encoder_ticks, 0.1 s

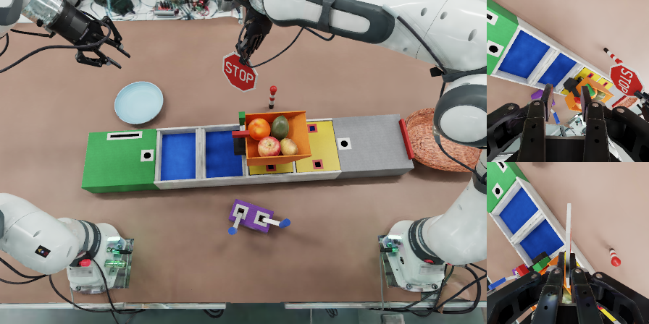R joints 19 32 30 -73 3 109 -8, 503 16 332, -15 29 -95, 78 -55 -29, 6. L joints -30 -19 20 -124 -26 110 -42, 453 351 404, -5 -50 -86, 66 -66 35, 32. Camera -80 9 1036, 34 2 -94, -1 -100 -2
2261,2410,2395,1221,2079,3284,1953,6,1704,1835,2275,632,1754,3294,1568,32

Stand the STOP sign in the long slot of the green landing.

2273,2379,2419,1172,2043,3350,1850,0,1710,1838,2264,615,1694,3312,1438,32
